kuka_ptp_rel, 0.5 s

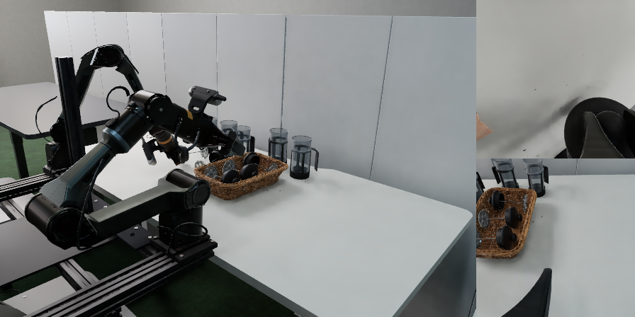R joints 1 -2 -28 -1 65 0, 107 -313 273, 85 1 -53, -1 -100 -2, 98. L joints -37 118 -47 87 42 88, 363 210 44, 60 35 -72, 22 79 57, 26. Camera -487 -923 558, 68 64 -35, 69 -72 1

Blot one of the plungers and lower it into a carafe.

L: PTP_REL {A1 -0.16, A2 -23.53, A3 2.93, A4 -23.51, A5 -8.85, A6 -8.46}
L: GRIP(0.0)
